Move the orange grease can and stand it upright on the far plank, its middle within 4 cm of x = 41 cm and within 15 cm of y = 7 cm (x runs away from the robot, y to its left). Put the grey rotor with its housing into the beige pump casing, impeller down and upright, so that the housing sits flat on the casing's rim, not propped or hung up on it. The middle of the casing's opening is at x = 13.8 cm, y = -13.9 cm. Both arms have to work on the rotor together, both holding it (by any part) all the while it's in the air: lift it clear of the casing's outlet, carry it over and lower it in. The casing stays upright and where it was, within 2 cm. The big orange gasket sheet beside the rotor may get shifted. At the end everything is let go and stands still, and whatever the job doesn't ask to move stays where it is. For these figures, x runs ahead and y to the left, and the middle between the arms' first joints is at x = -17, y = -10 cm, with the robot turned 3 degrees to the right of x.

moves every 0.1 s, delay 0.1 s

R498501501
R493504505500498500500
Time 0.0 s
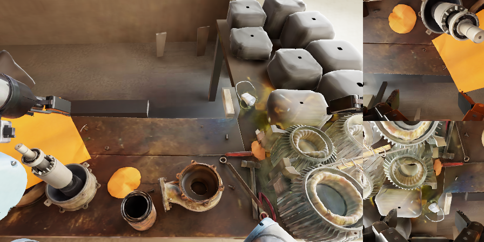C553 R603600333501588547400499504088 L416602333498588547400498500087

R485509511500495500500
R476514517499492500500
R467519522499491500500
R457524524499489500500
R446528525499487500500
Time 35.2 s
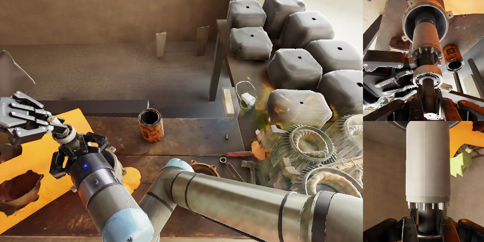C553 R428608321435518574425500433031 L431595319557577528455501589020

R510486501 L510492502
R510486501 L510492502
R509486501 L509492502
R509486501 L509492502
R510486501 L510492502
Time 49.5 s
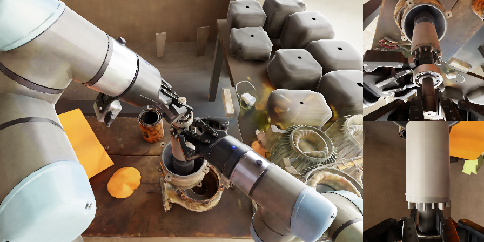C553 R500599326434517573426499433031 L503586323556578528455500589020

R509493498 L509493500
R509493499 L510493500
R509493498 L510493500
R509493499 L509493500
R509493498 L509493499
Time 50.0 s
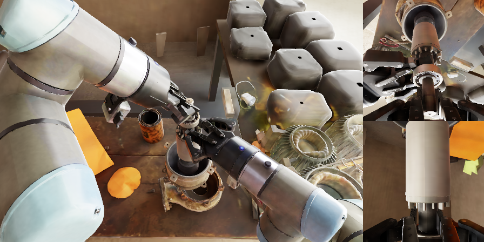C553 R503599326434517573425499433031 L507586323556578528455500589020

R509493498 L509493500
R509494498 L509493499
R509494498 L509493499
R507494498 L508494499
R507494498 L507494499
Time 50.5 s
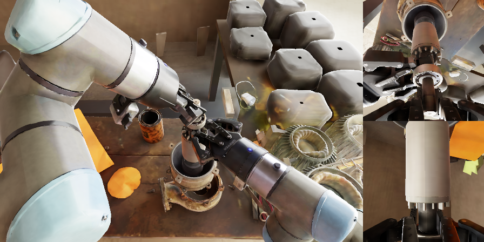C553 R507599325434517573426499433031 L511586322556578528455500589020

R506495498 L506494499
R506495497 L506494499
R505495498 L506494499
R505495497 L506494499
R505495497 L506494499
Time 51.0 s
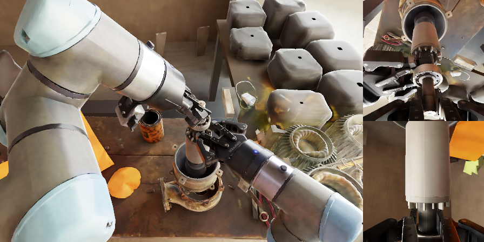C553 R509599324434517573425499433031 L513586321556578528455500589020

R505496497 L505494498
R503495498 L503494499
R502496498 L503494499
R502496497 L503495499
R503496497 L503495499
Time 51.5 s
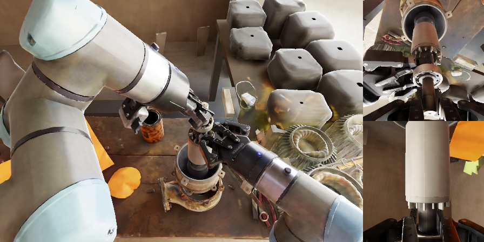C553 R510599323434516573425499433031 L514586320556578528455500589020

R502496497 L503494499
R502495498 L503494499
R502496497 L503494499
R502496497 L502494499
R502496497 L502494499
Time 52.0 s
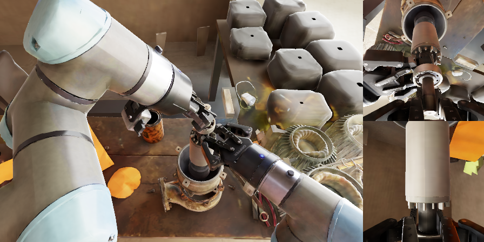C553 R512600322434516574425499434031 L515586319556578528455500589020

R501496498 L502494499
R502496498 L502494499
R501496498 L502494500
R502496498 L503494499
R502496498 L503494499
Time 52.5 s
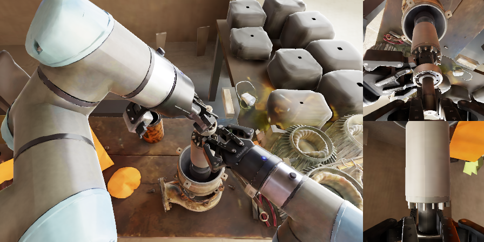C553 R512600321434516573425499433031 L516587318556578528455500589020

R502496497 L503494499
R501496498 L502494499
R501496498 L502494500
R500495499 L501494500
R500496499 L501494501
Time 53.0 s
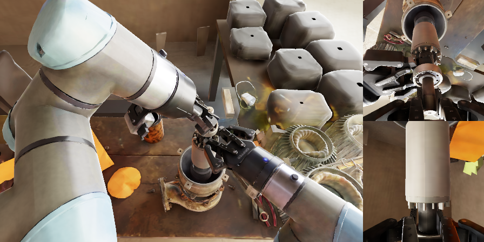C553 R513600320434516573425499433030 L517587318556578528455500589020

R500496499 L501494501
R500495499 L501493501
R500495500 L501493501
R500495500 L501494501
R500495500 L501494501
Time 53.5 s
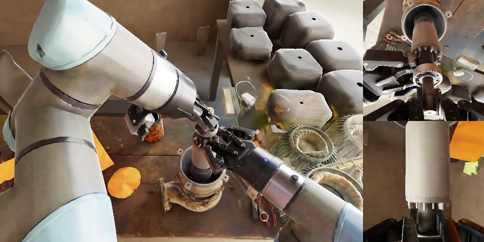C553 R513600320434516573425499433030 L517587318556578528455500589020

R500495499 L501493501
R500495500 L501493501
R500495500 L501493501
R500495500 L501493501
R500495499 L501493501
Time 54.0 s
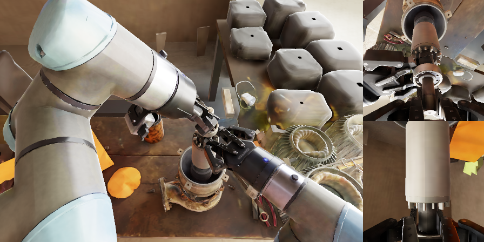C553 R513600321434516573425499433030 L517587318556578528455500589020

R500495499 L501493501
R500495500 L501494501
R500496500 L501494501
R500497500 L501496501
R500499500 L501497501
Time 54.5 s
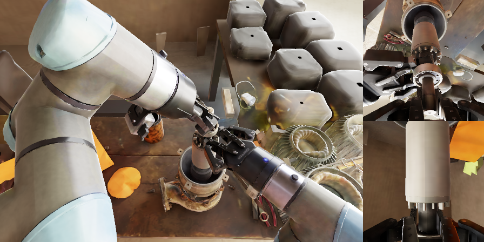C553 R513601321434516573425499433030 L517587318556578529455500589020

R500500500 L501498502
R500500501 L501499502
R500501501 L501499502
R501501501 L502499502
R501502500 L502500501
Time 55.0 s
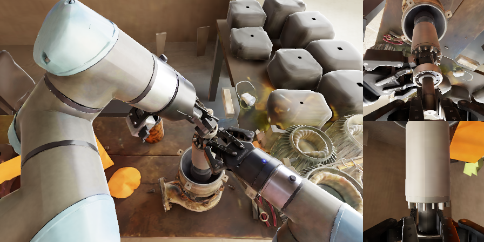C553 R513603321434516573425499433030 L517590318556578529455500589020

R501502500 L502501501
R500504500 L501502501
R500504500 L501502501
R500505500 L501503501
R500505500 L501503501
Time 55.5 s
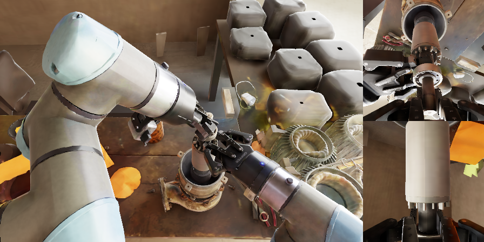C553 R513607321434516574425499433030 L517593318556578529455500589020

R500505500 L501503501
R500504500 L501503501
R500502500
R500501500 L501499501
R500501500 L501499500
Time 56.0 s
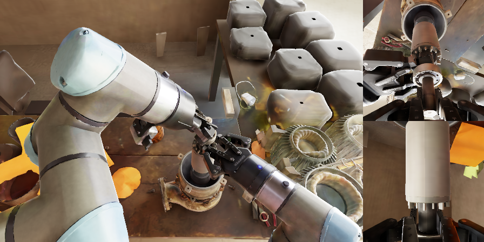C553 R513610321434516574425499433030 L517597318556578529455500589020

R500502500 L501500501
R500501500 L501499501
R500501500 L501499501
R500501500 L501499501
R500500500 L501498501
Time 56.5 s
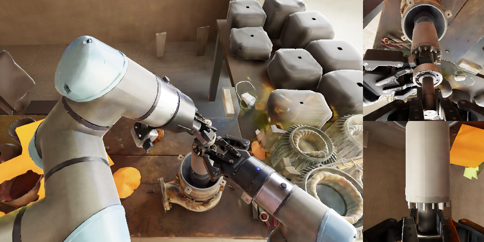C553 R513613321434516573425499433030 L517599319556578528455500589020

L501496500
R500498500 L501496500
R500498500 L501496501
R500499500 L501497501
R500498500 L501496501
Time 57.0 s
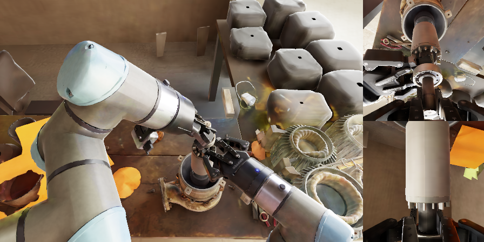C553 R513614321434516573425499433030 L517600318556578529455500589020

R500498500 L501496501
R500498500 L501496501
R500498500 L501496501
R500498500 L501496501
R500497500 L502495501
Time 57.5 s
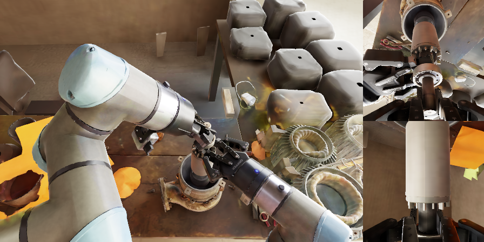C553 R513615321434516573425499433030 L517601318556578529455500589020

R500498500 L502496501
R500498500 L501495501
L501496501
R500498500 L501496501
R500498500 L501496501
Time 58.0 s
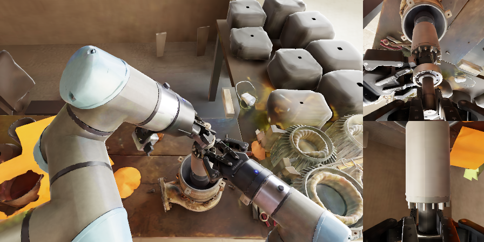C553 R513616321434516574425499433030 L517602319556578529455500589020

R500498500 L501495500
R500498500 L501496500
L501496501
L502496501
R500498500 L502495501
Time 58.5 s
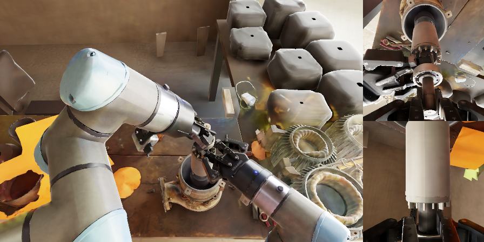C553 R513616321434516574425499433030 L517602318557577529455500589020

R500498500 L502495501
R500498500 L501495501
R500498500 L501496501
R500498500 L502496501
R500498500 L502495501
R500498500 L501495501
R500498500 L501496501
R500498500 L501496501
R500498500 L502495501
R500498500 L502495501
R500498500 L501496501
R500498500 L501496501
L501497501
R500499500 L501498500
R500500500 L501499500
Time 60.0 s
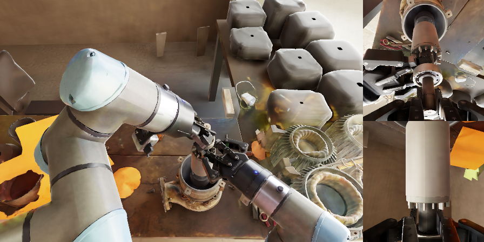C553 R513616321434516574425499433031 L517602318557577529455500589020

L500500500
R500500500500500500514 L500500501500500499514
R500500500500500500506 L500500501500500500506
R500500501500500500506 L500500501500500500506
hold
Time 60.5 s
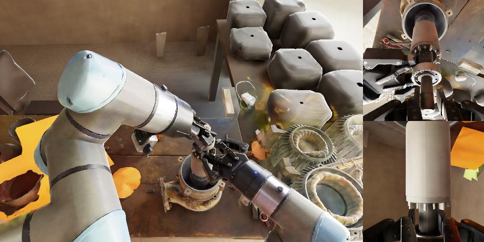C553 R513616321434516573426500433037 L517602318558577529455500589027

hold
hold
hold
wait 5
R500500500500500500538 L500501500500499500519
R500500500500500500538 L500501500500499500519
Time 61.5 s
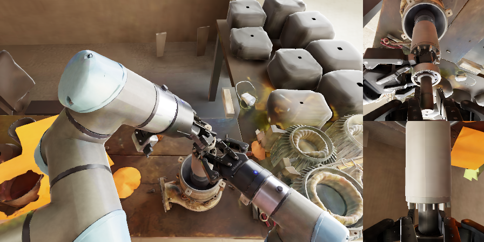C553 R513616321434516574425499433044 L517602318557576529455500589034

R500500499500500500537 L500501500500500500517
R500499499501499500524
R500501499500500500511
R500502500
R500502500
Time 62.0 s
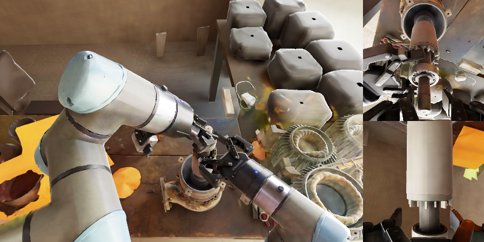C553 R513616321434515574425500433075 L517602318558576529455500589045

hold
hold
hold
hold
hold
R499495499500500500512 L497495498500500500513
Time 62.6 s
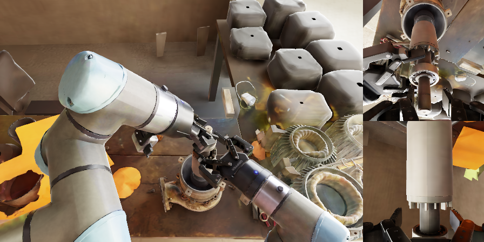C553 R513616321434515574425500433075 L517602318558576529455500589045

R499490499500500500512 L493490497500500500513
R500485500500500500512 L491486496500500500512
R500484501 L490486496
R500484501 L491486496
R500488500 L493489497
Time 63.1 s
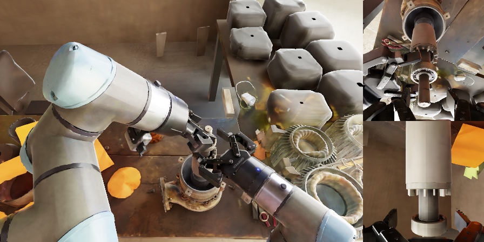C553 R513610321434516574425500433087 L513597317557577529455500589058

R501489500 L495489497500500500512
R501487500 L494487497500500500512
R500484501 L493484497500500500511
R500484501 L493484497
R500485501 L493484497
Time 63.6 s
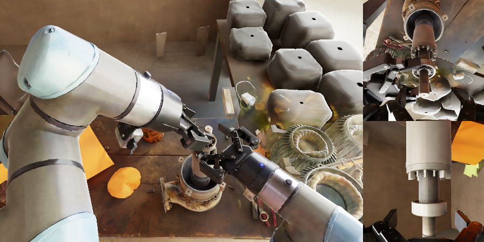C553 R513605321434516574425500433087 L511592315557577529455500589069

R500489500 L495488498
R500488500 L495488498500499500509
R500487500 L495487498500500500509
R500484500 L493483497500500499508
R500485500 L493484497
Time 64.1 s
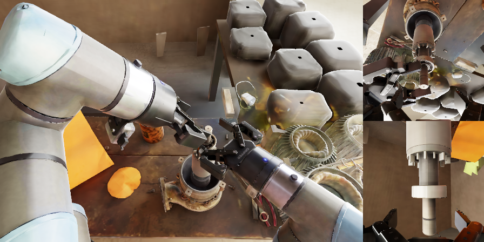C553 R513599321434516574425500433087 L508586314557577529455500589078

R501484500 L493484497
R500488500 L495488498
R500488501 L495488498500500500509
R500488501 L495487497500500500509
R501485501 L494484497500500500508
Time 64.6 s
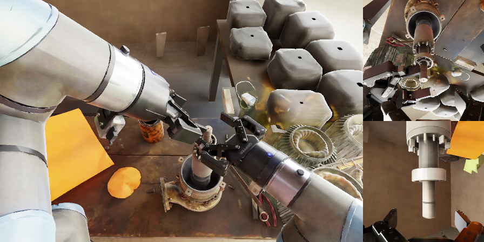C553 R513594321434516574425500433087 L506581313557577529455500589087

R500485500 L494484497
R500484500 L493484497
R500488500 L494488498
R500494500 L497494499
L499498500
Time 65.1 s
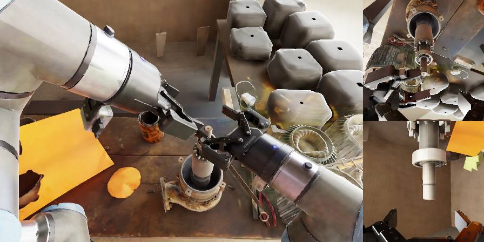C553 R513589321434516574425500433087 L504575312557577529455500589087

hold
hold
hold
hold
hold
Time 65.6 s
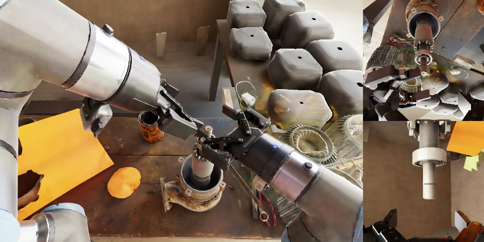C553 R513589321434516574425500433087 L504575312557577529455500589087

hold
hold
hold
hold
hold
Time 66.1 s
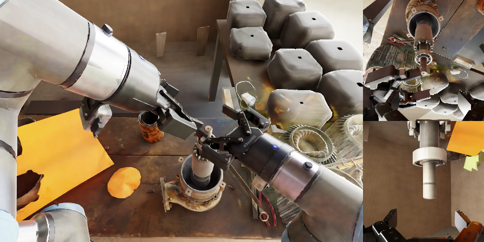C553 R513588321434516574425500433087 L504575312557577529455500589087

hold
hold
hold
hold
hold
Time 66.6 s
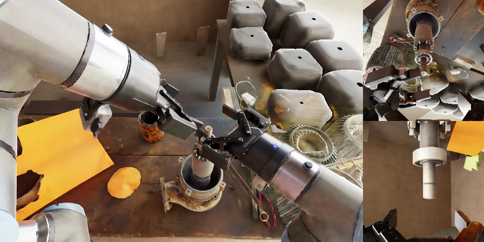C553 R513588321434516574425500433087 L504575312557577529455500589087

done
